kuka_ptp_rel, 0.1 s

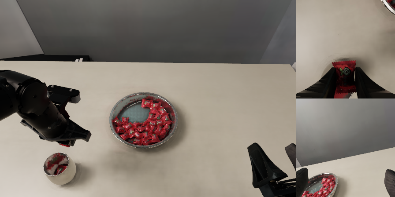R joints 10 1 -1 19 5 2, 182 -258 225, 98 19 1, 19 -92 -34, 100. L joints -14 84 -56 1 61 -7, 258 204 125, 14 -2 -99, -24 -97 -2, 24. Camera 2 -6 581, 66 0 -75, 1 -100 1

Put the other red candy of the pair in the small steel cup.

L: PTP_REL {A1 1.34, A2 -2.19, A3 2.64, A4 -0.43, A5 -0.11, A6 1.75}
L: GRIP(0.0)
